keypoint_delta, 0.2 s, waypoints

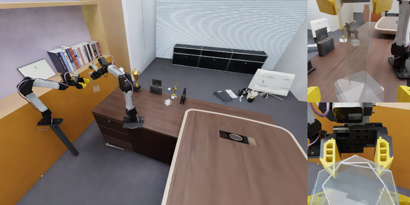R -579 552 1052, -90 44 0, 1 2 100, 38. L -649 620 1049, 100 0 -1, -1 0 -100, 67. Camera 908, 0 64 77, 100 1 0

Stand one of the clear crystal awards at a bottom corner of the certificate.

R502499499499499509499498496 L500500500500500495500500504
